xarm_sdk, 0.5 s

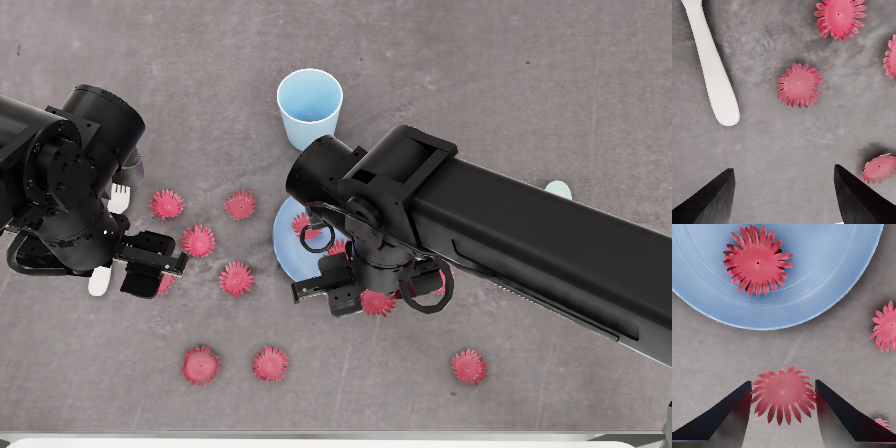R 218 -52 64, -2 -2 -100, 27 -96 2, 36. L 226 212 94, -1 0 -100, -25 -97 0, 57. Camera -5 6 730, 42 -2 -91, 0 -100 2
right.set_servo_cartesian([217.8, -51.8, 64.3, 179.1, 1.2, 15.8])
right.set_gripper_position(351)
left.set_servo_cartesian([226.0, 212.2, 94.2, 179.8, 0.3, -14.4])
left.set_gripper_position(548)

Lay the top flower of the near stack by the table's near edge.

right.set_servo_cartesian([166.8, -79.0, 45.4, 179.4, 0.7, 15.5])
right.set_gripper_position(303)
left.set_servo_cartesian([226.1, 212.0, 94.1, 179.8, 0.3, -14.4])
left.set_gripper_position(550)
